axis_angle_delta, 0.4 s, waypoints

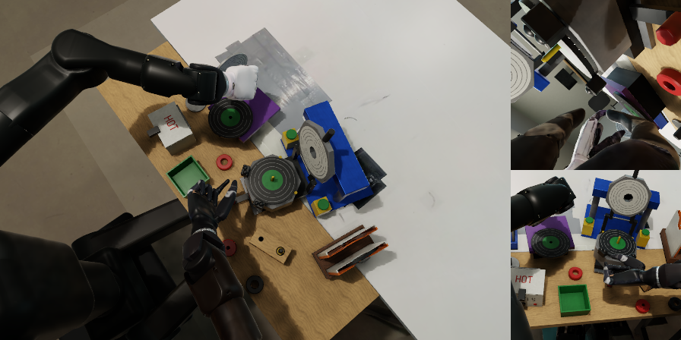R 446 18 113, 88 33 -33, -46 54 -70, 19, tips -19 86 181, -20 126 190, -27 87 128, -44 92 126, -64 97 121. L 579 226 107, -6 58 -81, 85 -40 -35, 44, tips -2 96 165, -4 162 169, 13 111 115, 30 104 112, 46 110 111. Camera 399 -187 917, 13 24 -96, 85 -52 -1

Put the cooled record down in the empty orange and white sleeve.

right position: 0.0 5.8 -0.8; rotation: -0.71 -0.08 0.70 12.3; gripper: 2.8; index: 0.0 0.1 0.0
left position: -0.1 3.6 3.4; rotation: -0.87 -0.19 0.45 0.5; gripper: 5.0; thumb: 0.0 0.0 0.0; index: 0.0 -0.1 0.0
